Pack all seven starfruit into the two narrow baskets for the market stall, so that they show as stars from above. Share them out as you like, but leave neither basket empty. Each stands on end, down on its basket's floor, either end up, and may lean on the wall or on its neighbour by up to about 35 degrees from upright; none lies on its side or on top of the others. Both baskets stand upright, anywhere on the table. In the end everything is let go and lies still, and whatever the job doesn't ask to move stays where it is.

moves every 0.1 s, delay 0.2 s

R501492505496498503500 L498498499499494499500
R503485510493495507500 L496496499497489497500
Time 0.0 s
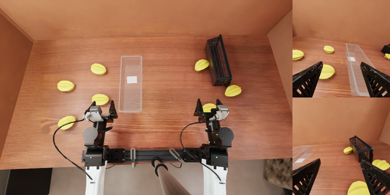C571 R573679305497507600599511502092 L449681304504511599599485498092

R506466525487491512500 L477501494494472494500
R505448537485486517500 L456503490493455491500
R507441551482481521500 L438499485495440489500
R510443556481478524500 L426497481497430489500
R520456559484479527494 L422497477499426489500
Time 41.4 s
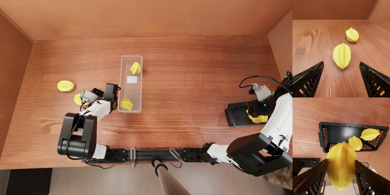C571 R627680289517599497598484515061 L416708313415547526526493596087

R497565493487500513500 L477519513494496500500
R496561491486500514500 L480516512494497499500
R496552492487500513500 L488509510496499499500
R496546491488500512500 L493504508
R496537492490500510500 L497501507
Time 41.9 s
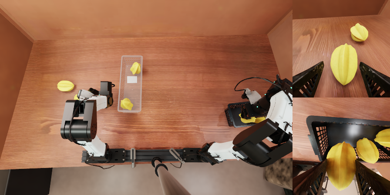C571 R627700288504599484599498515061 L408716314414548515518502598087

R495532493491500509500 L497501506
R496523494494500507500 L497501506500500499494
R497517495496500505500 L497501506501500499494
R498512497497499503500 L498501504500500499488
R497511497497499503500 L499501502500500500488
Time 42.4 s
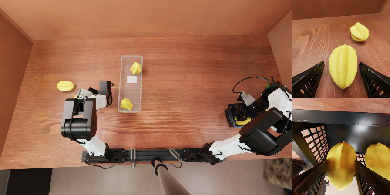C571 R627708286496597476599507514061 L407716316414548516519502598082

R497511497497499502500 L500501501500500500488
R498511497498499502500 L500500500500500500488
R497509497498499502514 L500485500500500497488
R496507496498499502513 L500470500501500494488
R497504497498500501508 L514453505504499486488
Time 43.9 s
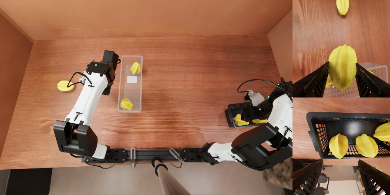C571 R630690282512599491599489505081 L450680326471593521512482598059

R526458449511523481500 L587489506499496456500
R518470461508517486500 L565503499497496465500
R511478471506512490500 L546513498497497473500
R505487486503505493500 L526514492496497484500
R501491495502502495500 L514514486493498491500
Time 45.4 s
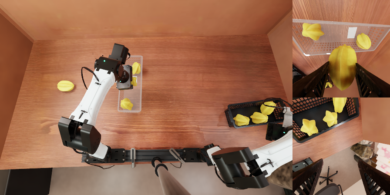C571 R641673261536593499589466471081 L481680329522595521495479598059

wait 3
L501513500496501501500
L503526500493501502500
L505544500488502502500
L507560500483503503500
L508564499482503504500
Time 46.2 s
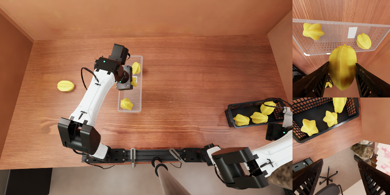C571 R641673261536593499589466470081 L481683329522596519496482598059

L508559499484503504500
L507548499487503503500
L505542499488502503500
L503533500491502502500
L503527502493502502500
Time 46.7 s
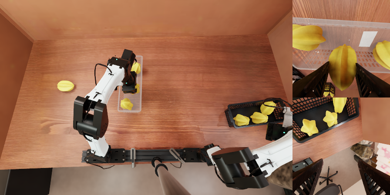C571 R641673261536593499589466470081 L483704327518598498498502600059

L503517503496502501500
L504511504
L504506505
L504505505
L503506506
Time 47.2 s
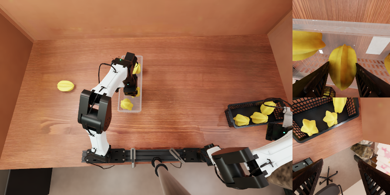C571 R641673261536593499589466470081 L483709326516598493498508600059

L503506506
L503504505500501500515
L502503503500501500515
L501503502500501500509
L500500502
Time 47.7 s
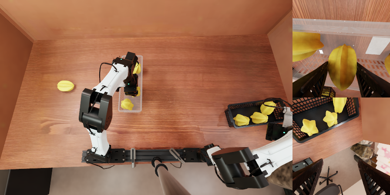C571 R641673261536593499589466470081 L484711327516598491499509600073

L498485504505500498500
L495473504508499497500
L494454505511498497508
L492438505514497497508
L469443507513499509505
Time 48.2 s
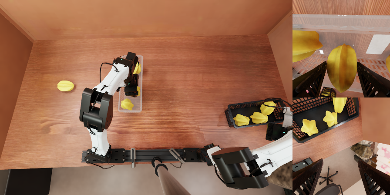C571 R641673261536593499589466470081 L484708328517598495500505600077

L447456507510500522500
L424479508508501533500
L411494509507502538500
L403500507506503541500
L400504502504503543500
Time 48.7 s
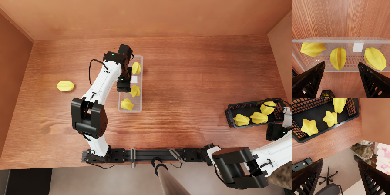C571 R641673261536593499589466470081 L468695332497600506501494600081

L400507498502503545500
L400505496501503545500
L400503495500503546500
L400501492498503546500
L402501489496502546505
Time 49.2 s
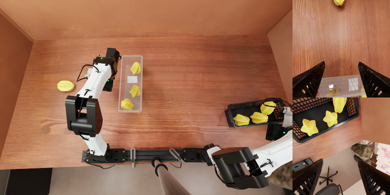C571 R641673261536593499589466470081 L434701337452586515508488599081

L404502485493501546505
L416504481490500541500
L428509476484499536500
L450514474481499527500
L465516474481498519500
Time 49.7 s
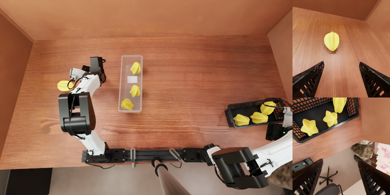C571 R641673261536593499589466470081 L400703343417550525516479596086

L480512476483498511500
L488508478487498507500
L493504481491497505500
L494504481493497504500
L494504482494496503500
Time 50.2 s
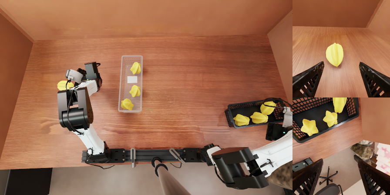C571 R641673261536593499589466470081 L393706341411541521520492598086

L495505482495496503500
L495503486496497502500
L497502491497498501500
L498499496
L500499498
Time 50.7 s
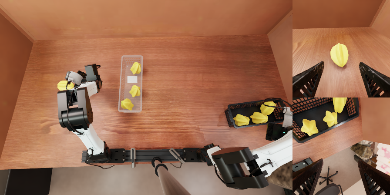C571 R641673261536593499589466470081 L391707337410540517517498598086

hold
hold
hold
L491505501500498500500
L483511502500496500500
L474518504499494499500
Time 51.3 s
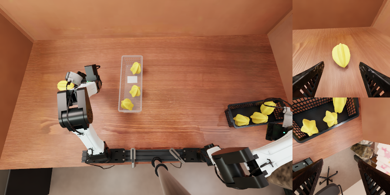C571 R641673261536593499589466470081 L391707336410540516517499599086

L471520509499494499500
L474514514501495500500
L478510515501496500500
L486505514
L493500513
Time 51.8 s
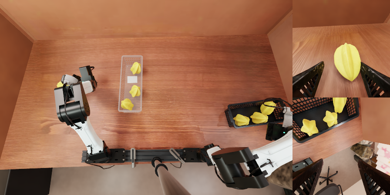C571 R641673261536593499589466470081 L381716334409541505507504600086

L497497512
L498497511
L498498511502501500494
L498498510502501500494
L499499508502501500488
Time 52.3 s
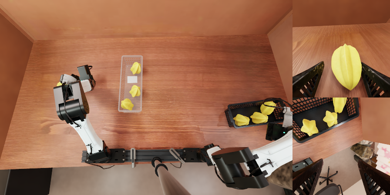C571 R641673261536593499589466470081 L379716335409541504506503600083

L499499506501500500488
L500500504501500500488
L500500503501500500488
L503488501498504500488
L505475501495508500488
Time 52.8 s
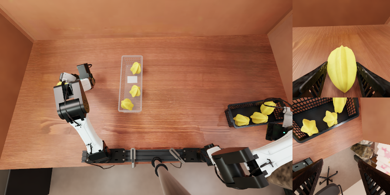C571 R641673261536593499589466470081 L379716337409541505506502600063

L520466502487519501488
L535458503482529502488
L548459504476536503488
L556466506471541503494
L557473505469542504494
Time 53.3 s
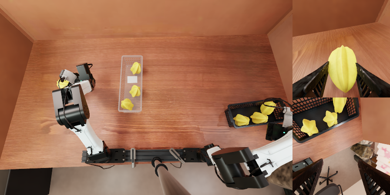C571 R641673261536593499589466470081 L386706339411542519528516595059

L557475505469543505494
L559477504469544505504
L560478503470544505500
L560478503472545505500
L561479504473545504500
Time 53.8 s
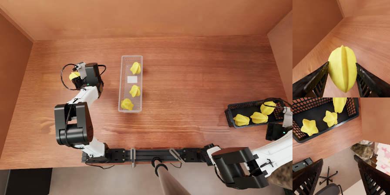C571 R641673261536593499589466470081 L408695342427552545568549554059

L561477505474545504500
L562471511477545503500
L563463515481546503500
L564461514483546502500
L564463512482546501500
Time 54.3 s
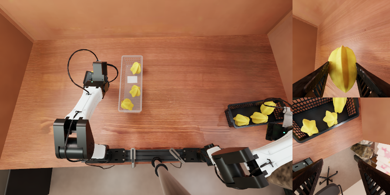C571 R641673261536593499589466470081 L431691342453572551578561487060

L564464510482546501500
L564469511482546501500
L564479509480547501500
L563485508479547501500
L563486507480547500500
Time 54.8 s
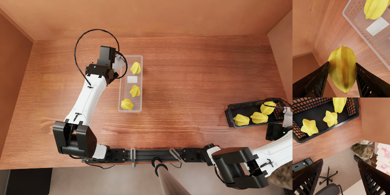C571 R641673261536593499589466470081 L453679344479587545553548430060

L558491507482544499500
L553496505484541498500
L538506503488532498500
L527513501492525497500
L516510498495516497500
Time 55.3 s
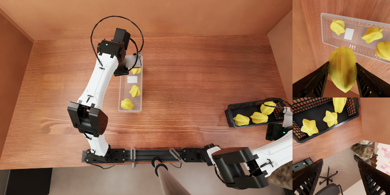C571 R641673261536593499589466470081 L472678347494597524508525403060

L512503497497509497500
L510499497499505497500
L509497498500503497500
L508497497500503497500
L509498497500502496500
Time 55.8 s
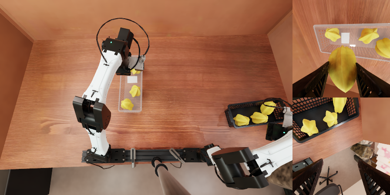C571 R641673261536593499589466470081 L474681347497598521497521402060

L507498498500502497500
L505498498
L502497499
L501497499
L500497500
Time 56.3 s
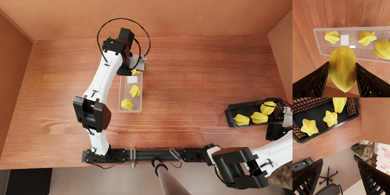C571 R641673261536593499589466470081 L476681346500598520495520402060

L500498500
L500498500
L499498500
L499498500
L499498500
L499498500
L499498500
L499498500
L498511500497500502500
L497524500494500503500
L496542501490500506500
L494561501485500508500
L492572500482500509500
L491571498482500509500
L491559497485500508500
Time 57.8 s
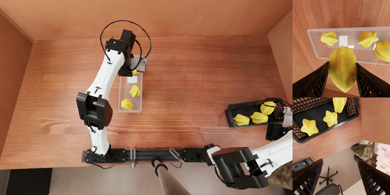C571 R641673261536593499589466470081 L476691347497599511494511401060

L492550497487500506500
L493541498490500505500
L494534498492500504500
L495524499495500504500
L495518500496500503500
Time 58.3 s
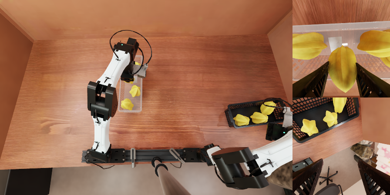C571 R641673261536593499589466470081 L475707346491600497494497400060

L495516500496500503500
L496516500496500503500
L495515500497500503500
L495514500497500503500
L496511499497500502514
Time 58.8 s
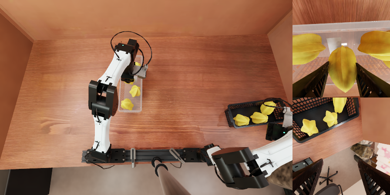C571 R641673261536593499589466470081 L475708346491600496494495400060

L497507500498500501513
L498504500499499501508
L499501501
L501485501504500499500
L503471502508500497500
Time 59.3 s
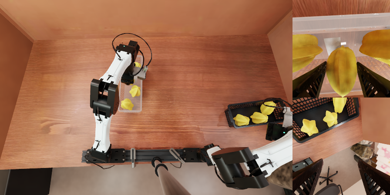C571 R641673261536593499589466470081 L474711346489599494493493400072

L504450501510500497508
L504430501513499496508
L484419503518494496500
L465417504521489496500
L446427501520485496500
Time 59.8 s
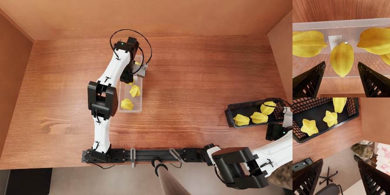C571 R641673261536593499589466470081 L474699347491600503493502400079

L438440498517483497500
L451461493512487498500
L466475493508491498500
L484488491504496499500
L495493492502498499500
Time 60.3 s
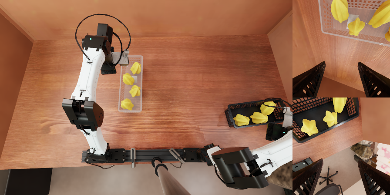C571 R641673261536593499589466470081 L452676349492597523513524404079

L500494492
L501493492
L501493492
L501493492
L501494494
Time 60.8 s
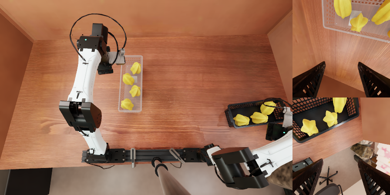C571 R641673261536593499589466470081 L451676349491597524514525404079

L501496496
L501499498
hold
hold
hold
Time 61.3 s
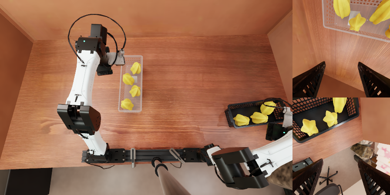C571 R641673261536593499589466470081 L451674347491596525514526405079

hold
hold
hold
hold
hold
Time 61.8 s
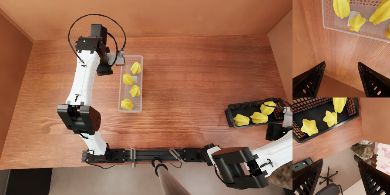C571 R641673261536593499589466470081 L451674347492596525514526405079

hold
hold
hold
hold
hold
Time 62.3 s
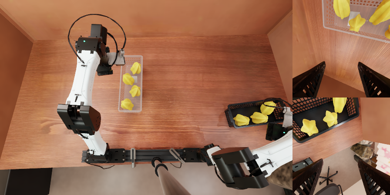C571 R641673261536593499589466470081 L451674347492596525515526405079

done
